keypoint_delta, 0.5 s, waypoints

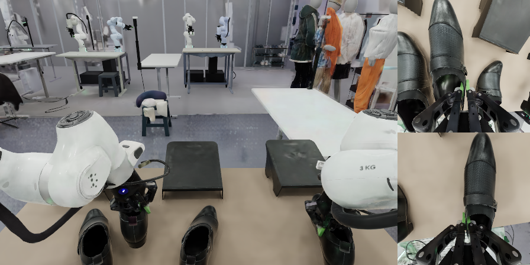R 323 492 456, -4 99 13, 97 6 -23, 5. L -150 487 524, 24 93 29, 90 -32 29, 8. Camera 600, 0 42 91, 100 0 0

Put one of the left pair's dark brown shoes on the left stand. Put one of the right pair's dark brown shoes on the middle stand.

R338466587504496518495496525 L401462586501495508513490519
